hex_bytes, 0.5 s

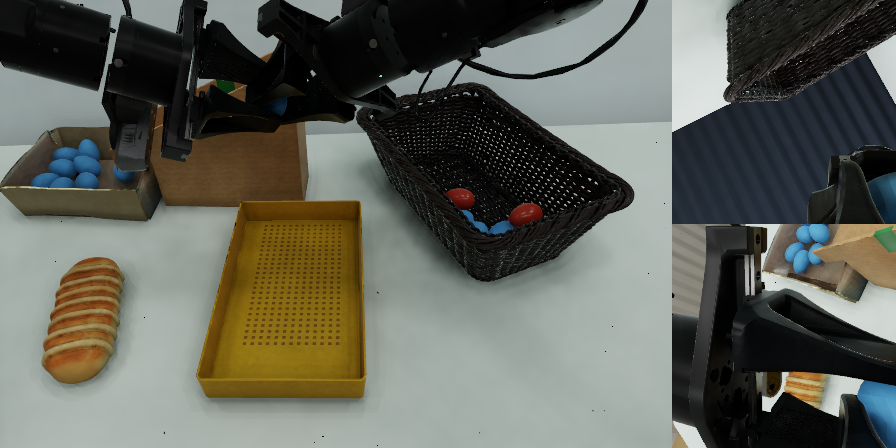R -59 201 388, -79 55 28, 62 70 37, 26. L -65 204 394, 86 45 23, 0 -46 89, 36. Camera 416, -2 66 75, 100 2 0

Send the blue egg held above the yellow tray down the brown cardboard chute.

7F08027B38008008007F280180C7D981A81E820FFF
